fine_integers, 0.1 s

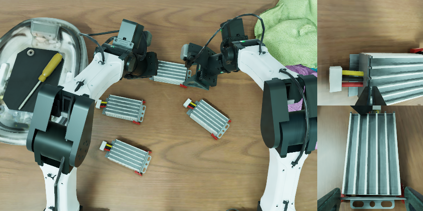R 442 -70 32, 10 69 -72, 99 -16 -1, 64. L 449 38 45, 29 -44 -85, -9 -90 44, 3. Camera 30 27 906, 33 -1 -94, 0 -100 1
44213,-6974,3221,-19271,-16381,-7668,6389,44932,3765,4525,26471,-251,4194,272

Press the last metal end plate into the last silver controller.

44409,-7072,3129,-19479,-16419,-7702,6002,44922,5068,6208,26246,-1797,4445,364
